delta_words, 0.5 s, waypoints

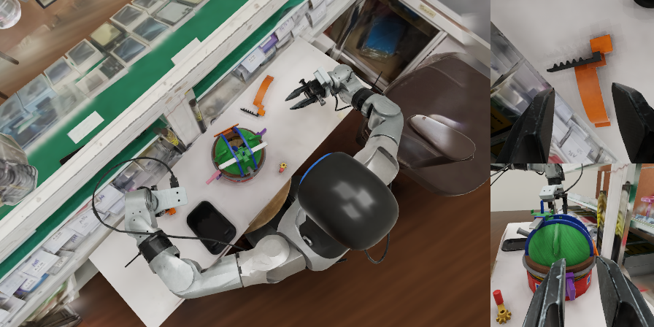R 125 760 360, -87 -5 -49, -49 -1 87, 21. L -241 827 91, -4 99 11, 23 11 -97, 41. Camera 919, 0 97 24, 100 0 0

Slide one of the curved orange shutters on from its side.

R right 0 tipaway 0 close 1 L left 24 down 26 near 9 tipnear 5 ccw 17 tipright 3
